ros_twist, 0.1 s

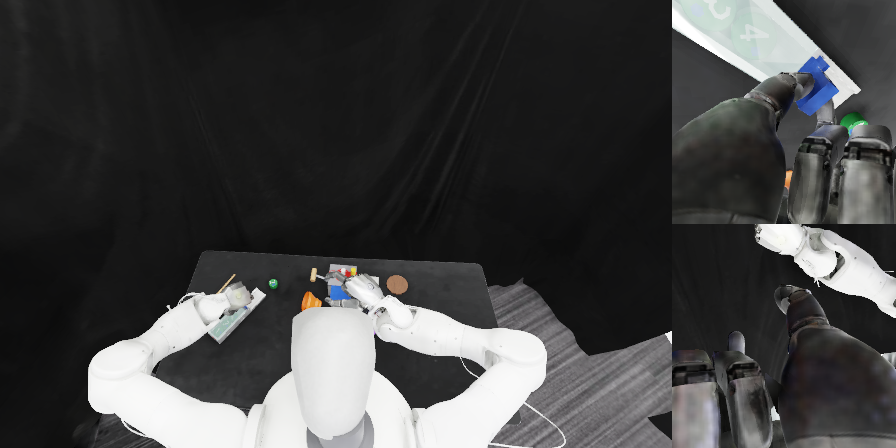R 426 18 271, 21 88 -43, -87 -3 -49, 48, tips -38 -65 203, -37 -123 202, -19 -75 100, -1 -79 94, 18 -86 82. L 489 342 56, 34 18 -92, 77 -61 17, 10, tips -40 85 193, -40 106 194, -27 76 99, -7 78 93, 13 87 85. Camera -89 -5 1209, 64 0 -77, 1 -100 0

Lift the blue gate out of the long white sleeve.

right_twist: {linear: {x: 0.000, y: 0.000, z: 0.000}, angular: {x: 0.00, y: 0.00, z: 0.00}}
right_gripper: {position: 0.050}
right_thumb: {thumb_x: 0.000, thumb_y: 0.000, thumb_z: 0.000}
right_index: {index_x: 0.000, index_y: 0.000, index_z: 0.000}
right_middle: {middle_x: 0.000, middle_y: 0.000, middle_z: 0.000}
right_ring: {ring_x: 0.000, ring_y: 0.000, ring_z: 0.000}
right_little: {little_x: 0.000, little_y: 0.000, little_z: 0.000}
left_twist: {linear: {x: 0.000, y: 0.000, z: 0.037}, angular: {x: 0.00, y: 0.00, z: 0.00}}
left_gripper: {position: 0.000}
left_thumb: {thumb_x: 0.000, thumb_y: 0.000, thumb_z: 0.000}
left_index: {index_x: 0.000, index_y: 0.000, index_z: 0.000}
left_middle: {middle_x: 0.000, middle_y: 0.000, middle_z: 0.000}
left_ring: {ring_x: 0.000, ring_y: 0.000, ring_z: 0.000}
left_little: {little_x: 0.000, little_y: 0.000, little_z: 0.000}
